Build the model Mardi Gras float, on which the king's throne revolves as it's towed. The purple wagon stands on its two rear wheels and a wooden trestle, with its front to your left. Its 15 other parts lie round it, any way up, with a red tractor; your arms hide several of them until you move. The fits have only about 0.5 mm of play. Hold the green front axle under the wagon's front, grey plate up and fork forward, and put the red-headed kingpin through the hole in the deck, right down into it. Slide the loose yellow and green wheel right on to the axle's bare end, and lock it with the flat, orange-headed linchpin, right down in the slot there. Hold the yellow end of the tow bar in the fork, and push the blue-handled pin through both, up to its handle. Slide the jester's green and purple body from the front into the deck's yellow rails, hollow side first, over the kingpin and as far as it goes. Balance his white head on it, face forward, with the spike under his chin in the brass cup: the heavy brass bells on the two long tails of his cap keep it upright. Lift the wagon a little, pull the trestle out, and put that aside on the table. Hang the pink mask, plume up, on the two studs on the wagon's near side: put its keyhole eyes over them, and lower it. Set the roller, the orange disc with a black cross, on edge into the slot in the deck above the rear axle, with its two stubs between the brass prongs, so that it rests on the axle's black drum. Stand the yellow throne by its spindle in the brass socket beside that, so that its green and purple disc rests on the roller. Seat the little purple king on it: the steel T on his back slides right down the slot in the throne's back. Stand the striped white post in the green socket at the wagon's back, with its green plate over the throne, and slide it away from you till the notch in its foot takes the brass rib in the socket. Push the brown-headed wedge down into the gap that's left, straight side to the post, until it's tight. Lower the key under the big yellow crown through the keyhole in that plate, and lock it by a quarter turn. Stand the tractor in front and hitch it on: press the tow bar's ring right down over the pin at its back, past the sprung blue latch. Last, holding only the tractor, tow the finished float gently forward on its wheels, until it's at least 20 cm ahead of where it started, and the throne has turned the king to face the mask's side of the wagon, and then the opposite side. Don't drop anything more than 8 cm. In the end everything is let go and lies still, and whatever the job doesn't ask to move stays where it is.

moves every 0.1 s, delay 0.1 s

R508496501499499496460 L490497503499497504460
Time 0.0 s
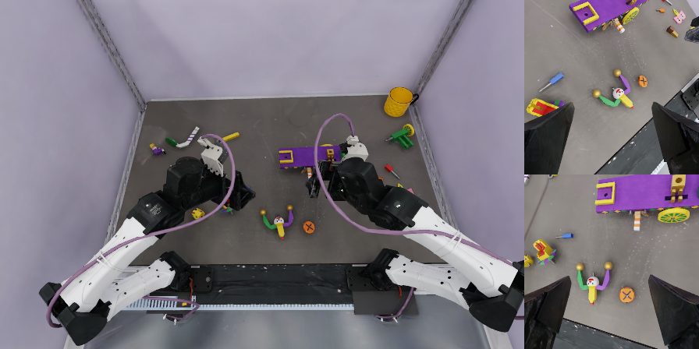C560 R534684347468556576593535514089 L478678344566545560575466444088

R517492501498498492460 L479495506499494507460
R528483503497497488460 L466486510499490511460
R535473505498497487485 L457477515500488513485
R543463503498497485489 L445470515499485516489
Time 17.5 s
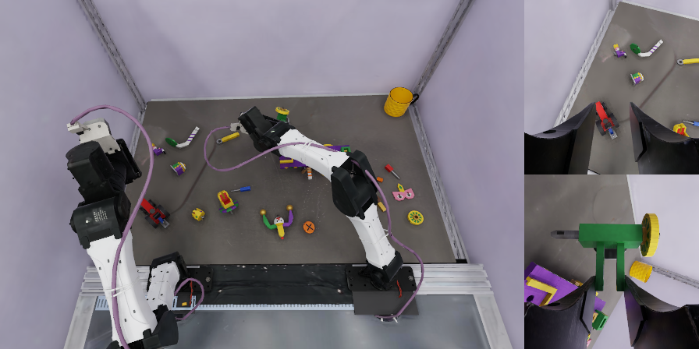C560 R508701408515559580523420555030 L405651350467539586594502535036

R420495474497459471490
R420494473498459472490
R421497469500459472490
R421500468501459473490
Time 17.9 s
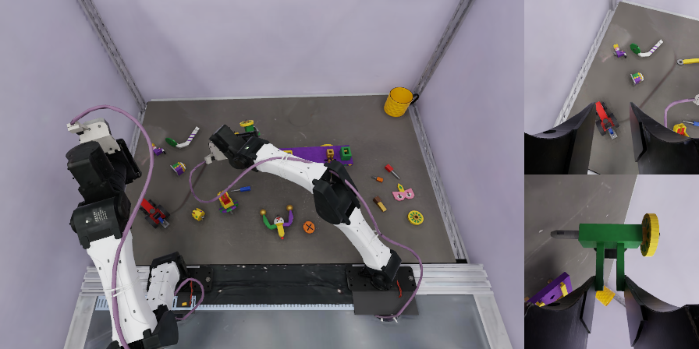C560 R484701400499561579479422559030 L405651350467539586594502535036

R422504464503459473490
R423506461504459474490
R428507461505461476490
R433507462506464479490
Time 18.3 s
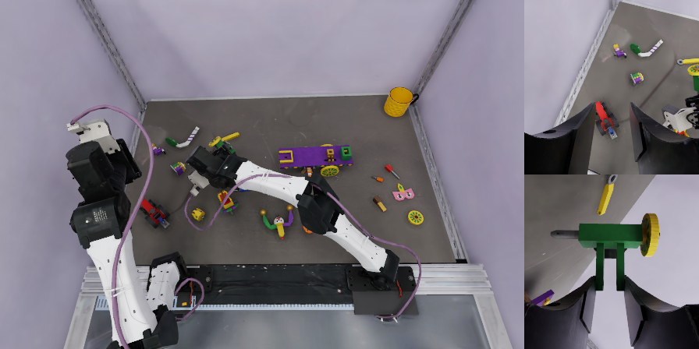C560 R461705389484563576440433543030 L405651350467539586594502535036

R443506466506468482490
R450505470506472485490
R457504474506476489490
R461503477506479492490
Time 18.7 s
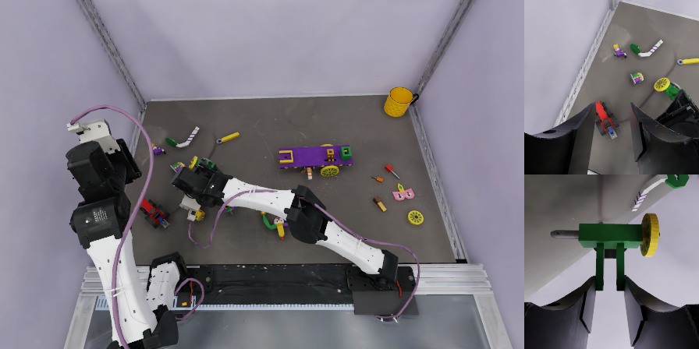C560 R447709380475565572420445522030 L405651350467539586594502535036

R466503480505482494490
R468503483505485498490
R473503489504489501490
R480505493503493503490
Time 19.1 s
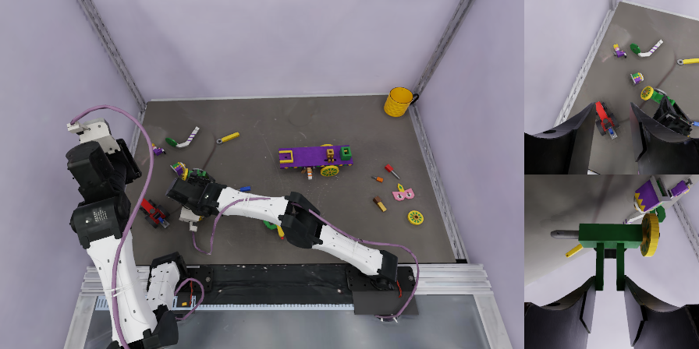C560 R438715373470566569411454505030 L405651350467539586594502535036

R486506495502495504490
R490509496502497503490
R492506496501497502490
R492500496501497503490
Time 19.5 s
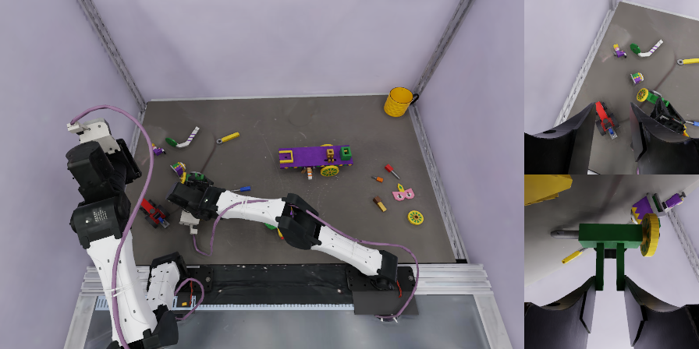C560 R436718373468566568411455502030 L405651350467539586594502535036

R493499496501498503490
R493499496501498503490
R493499496501498502490
R493499496501498502490
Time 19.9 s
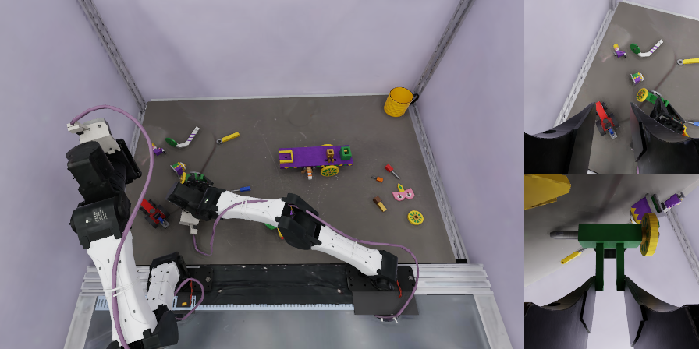C560 R436718373468565569411454502030 L405651350467539586594502535036

R494499496501498502490
R495500496
R496500497
R498499498
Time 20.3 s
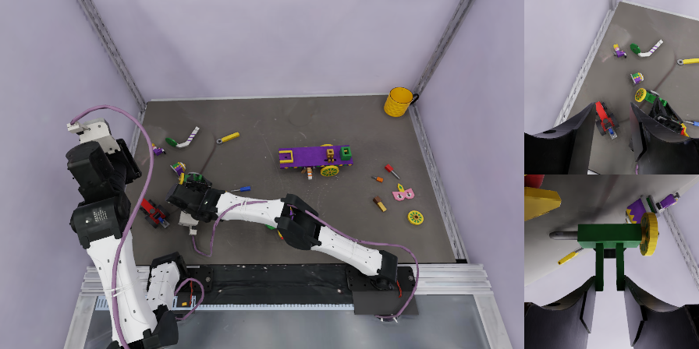C560 R435718372466564569412453500030 L405651350467539586594502535036

hold
hold
hold
R501499499499500500515 L500499500500500500520
R501499499499500500515 L500499500500500500520
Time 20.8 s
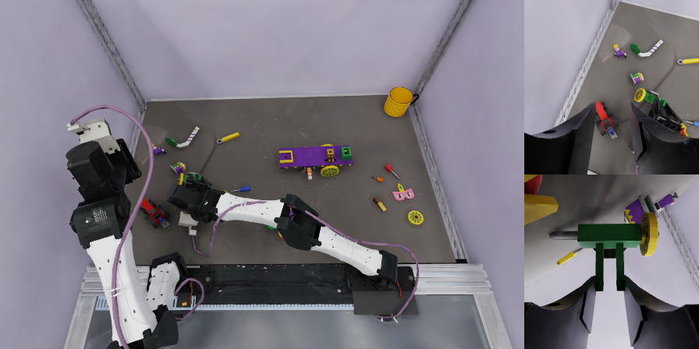C560 R434718372466563570412453499030 L405651350467539586594502535038

R501500499499500500514 L500500499500500500516
R503499501
R505498498 L502500498497500498500
R507496496 L504500498495500497500
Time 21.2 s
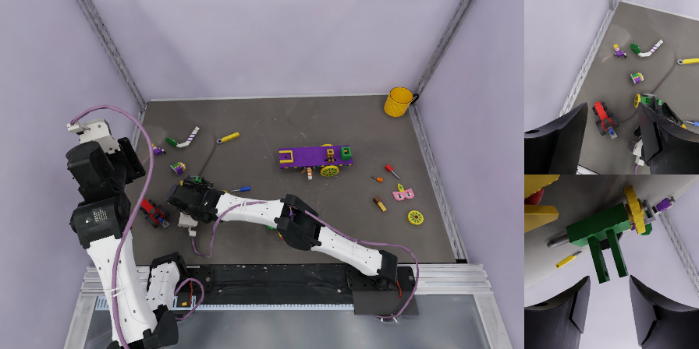C560 R434719372464564568412453499044 L405651350467539586594502535056

R509492492500502500500 L506500498491501496500
R512489489499503500500 L507502500488501495500
R521487488497507503500 L508508501482501493500
R529485489495512506500 L511513500478500491500
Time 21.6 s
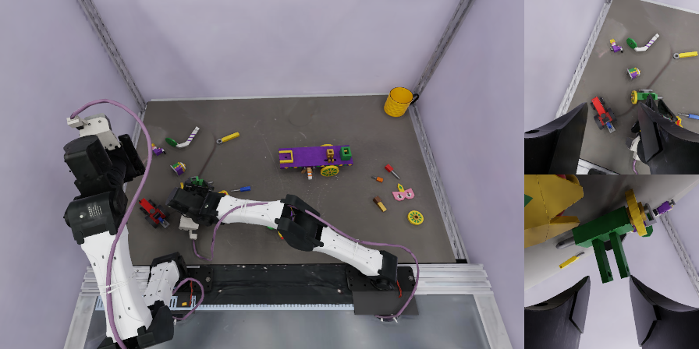C560 R435720369465565567412453500044 L407650349471545584595501532056

R545484493492520511500 L515520502471501490500
R554481498490527517500 L519526503465502489500
R569479499488534521500 L522537509458503490500
R578477500487539525500 L524547514454504491500
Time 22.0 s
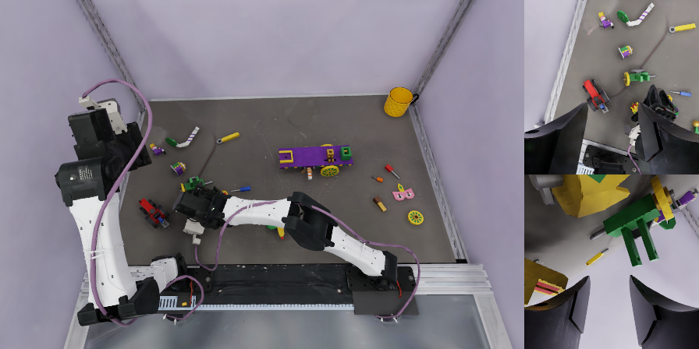C560 R446720364470570565417447517044 L412652354479566572596500527056

R584476501487542526500 L525561518452505493500
R588477502487544526500 L525568519452505496500
R587479503488544526500 L524574518456505499500
R587483500488544525500 L523573517460506501500
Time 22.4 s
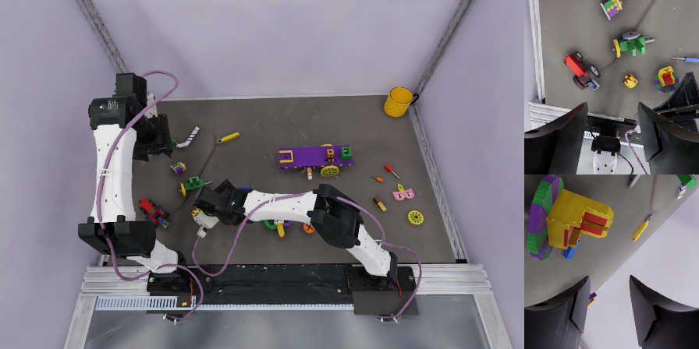C560 R469714361477573565442436551044 L420672366490593534598504518056

R586486497489543525500 L520574514464505503500
R584487495489542525500 L518575513466505504500
R583489494489542525500 L515569509471505505500
R581489494489541525500 L513563508475505505500
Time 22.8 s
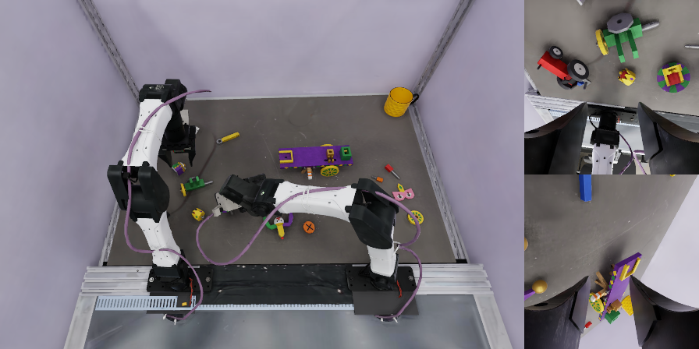C560 R494709360485575564483434573044 L428697374490599498599510507056

R580491493490541525500 L508547504481503505500
R580493492490540524500 L505536503486502505500
R579494491490540524500 L501524500490501504500
R577494490490539524500 L500517497492501504500
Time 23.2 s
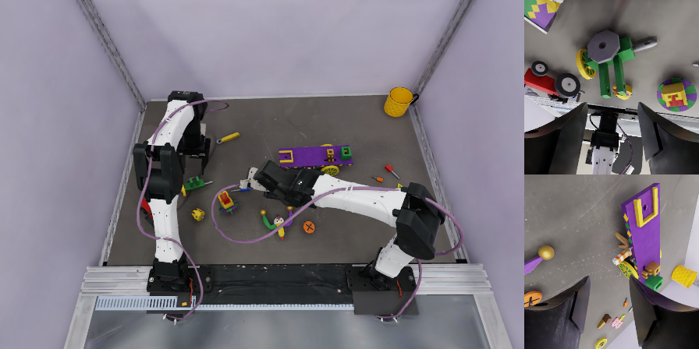C560 R518704359490577563529442576044 L432714377487597479599514500056

R576494490490538524500 L499509496494500503500
R574495489490537524500 L498504494495500503500
R572496489490536524500 L498500494496500502500
R570497488490535524500 L497498494496500502500
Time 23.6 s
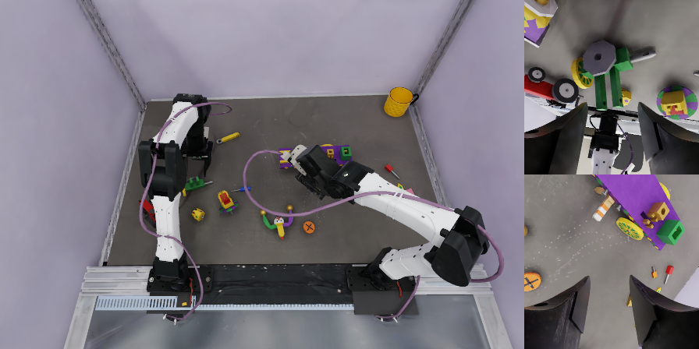C560 R541700357493578562570460559044 L433718377485596477599515499056

R568497487491534524500 L497498493496500502500
R566497487493533524500 L498498493496500502500
R559497489495529522500 L498498493496500502500
R552498491496526519500 L498498493496500502500
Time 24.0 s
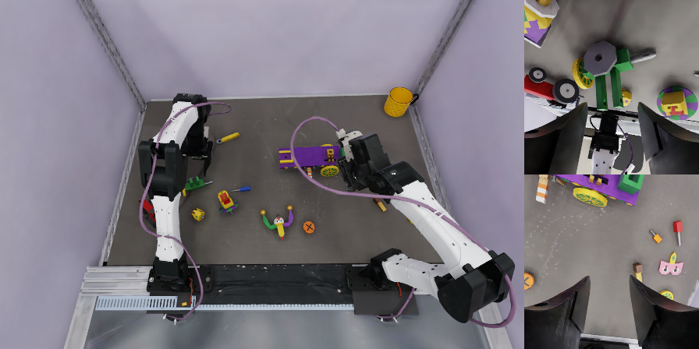C560 R564695356497578562595482527044 L432718377485596477599515499056

R540501494496520515500 L499499494496500501500
R531503495496515512500 L499499495
R523503496496511508500 L500499497
R519501497498509506500
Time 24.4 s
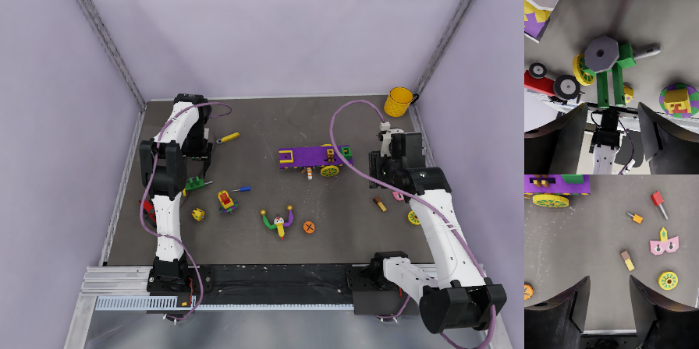C560 R579694355502579562600496502044 L432718376484595474599516499056

R511500499498505503500
R506500500499503502500
hold
hold
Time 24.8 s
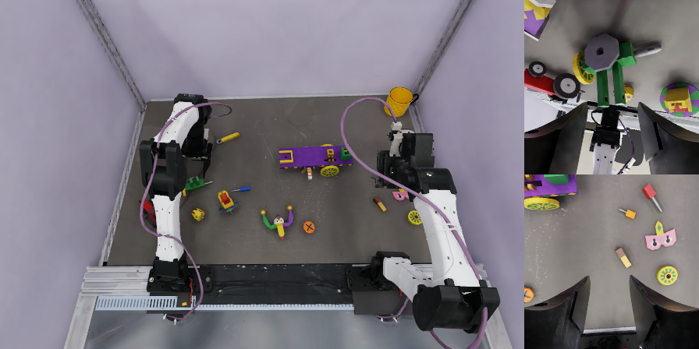C560 R583694354503579561600499496044 L432718376484595473599517498056

hold
hold
L500499500500497500500
L499499499500494500500
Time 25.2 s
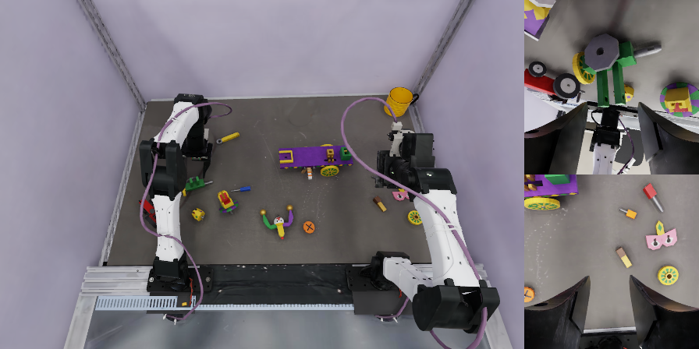C560 R583694354503579561600500496044 L432718376484595473599517499056

L499498499500491500500
L499498498500488500500
L500497497500485499500
L500497497500482499500
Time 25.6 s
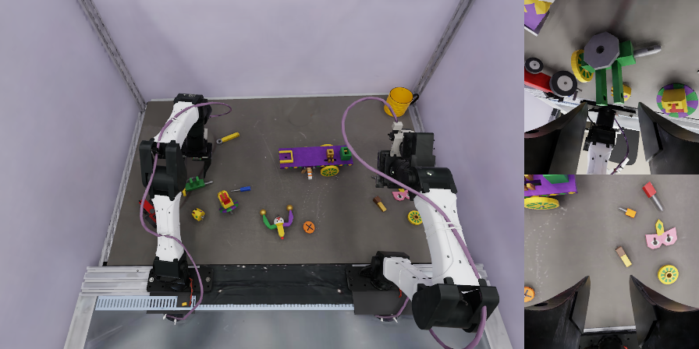C560 R583694354503580560600500495044 L432717375484595472598518504056

L498495496500478498500
L497494496500476498500
L497493495499478498500
L497492494499480498500
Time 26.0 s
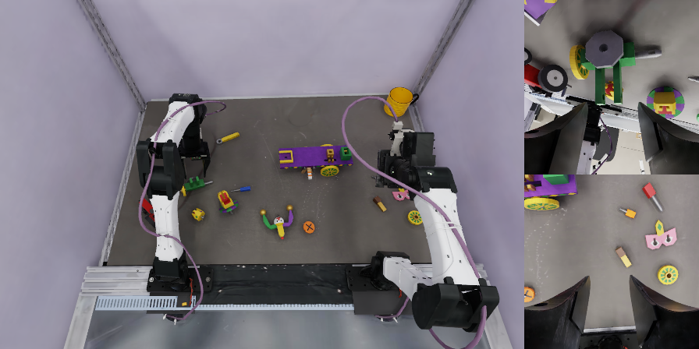C560 R583694354503580560600500495044 L432717375488595471596519521056

L498492494499485498500
L498491493499488498500
L498491493499492498500
L498491493499494498500
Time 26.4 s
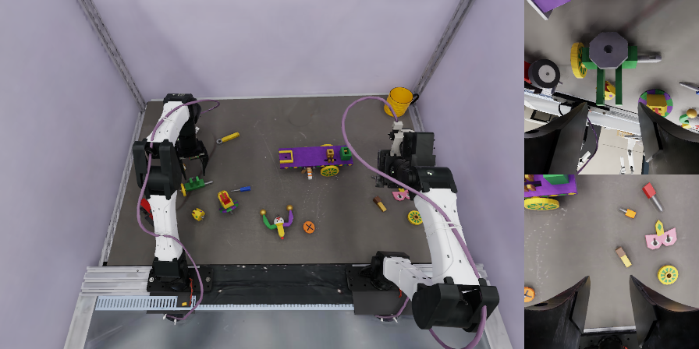C560 R583694354503580560600500495044 L431718375491595470593519533056

L498491493498496498500
L498491493498497497500
L498491492498497497500
L498491492498497497500
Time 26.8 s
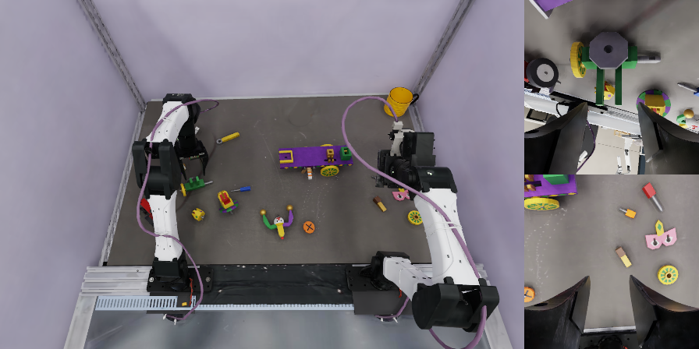C560 R583694354503580560600500495044 L431718375492595470592519535056

L498491492498498498500
L499491492
L501492492
L501494492
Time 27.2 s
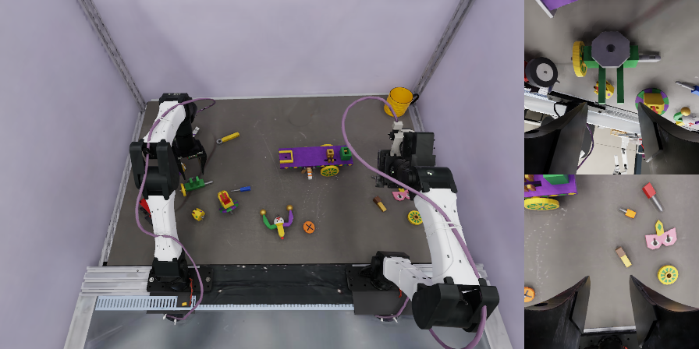C560 R583694354503580560600500495044 L431717375495596471591516537056

L500496492497500500500
L500498492496500500500
L500499492496500500500
L500498493496500500500
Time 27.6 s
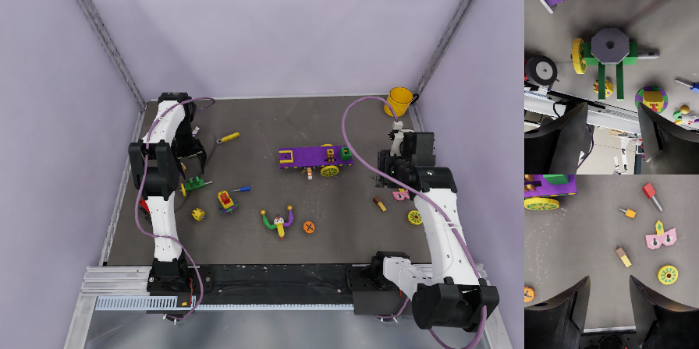C560 R583694354503580560600500495044 L431716375495596472591516538056

L500498493496500501500
L500498493497500501500
L500498493497500501500
L499498493497500501500
L499497495
L499497495
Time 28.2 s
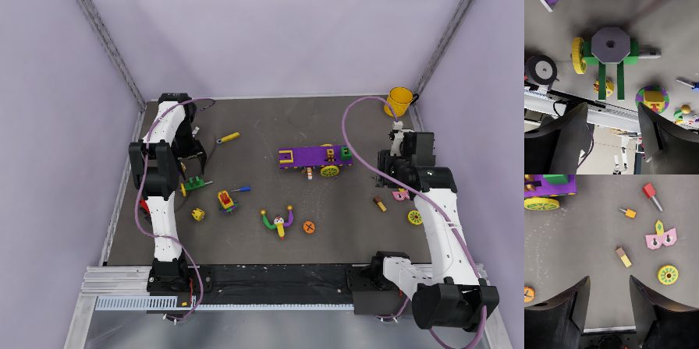C560 R583694354503580560600500495044 L431716375495595471591516538056

L500497495
L500497495
L500497495
L500497495
L499497495
L499497495
L499497495
L500498495
L500498495
L501505495
L502513495499501500500
L502518494
L501521498
L501522506506500499500
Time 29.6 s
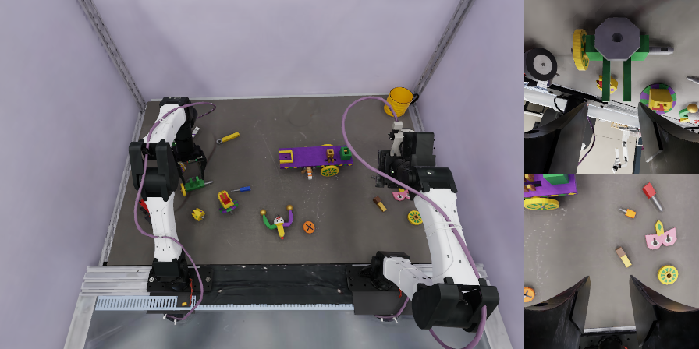C560 R583694354503580560600500495044 L431718369495593464591519537056

L500524512509500499500
L500524516511500499500
L500525520512500499500
L501523527514501499500
